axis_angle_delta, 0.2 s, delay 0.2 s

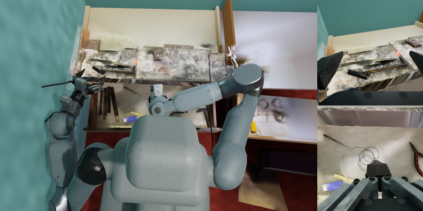R 378 33 -12, 47 6 -88, 13 -99 0, 1. L 419 331 160, 94 -26 -24, -26 -96 0, 101. Camera -20 13 1109, 30 1 -95, 7 -100 1

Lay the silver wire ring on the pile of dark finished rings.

right position: 0.4 0.0 -1.6; rotation: 0.42 -0.91 0.00 0.1; gripper: 0.0
